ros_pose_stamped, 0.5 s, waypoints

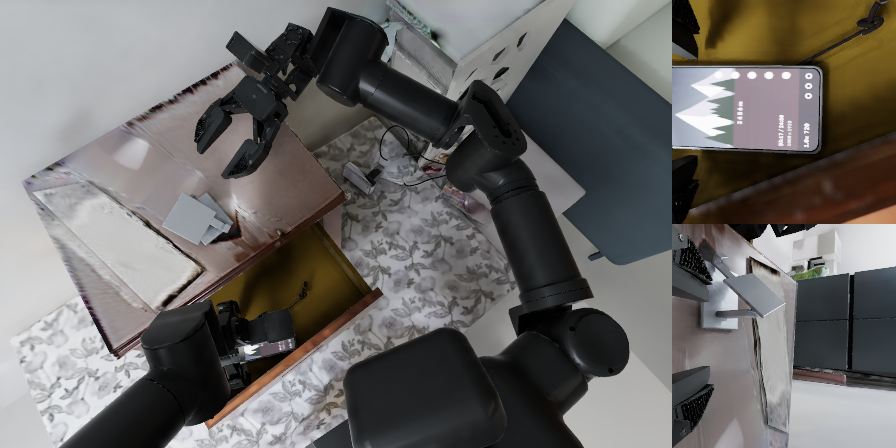R 570 37 553, -14 92 -37, 99 15 0, 60. L 314 191 328, 0 0 -100, -93 38 0, 82. Camera 176 53 1167, 27 -19 -94, -59 -81 0
right_pose: {position: {x: 0.5705, y: 0.0369, z: 0.5532}, orientation: {x: -0.541, y: -0.628, z: -0.363, w: 0.426}}
right_gripper: {position: 0.0596}
left_pose: {position: {x: 0.3142, y: 0.1911, z: 0.3283}, orientation: {x: 0.558, y: -0.830, z: 0.001, w: 0.001}}
left_gripper: {position: 0.0824}

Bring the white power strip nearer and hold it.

right_gripper: {position: 0.0620}
left_pose: {position: {x: 0.3135, y: 0.1863, z: 0.3631}, orientation: {x: 0.577, y: -0.817, z: -0.001, w: -0.005}}
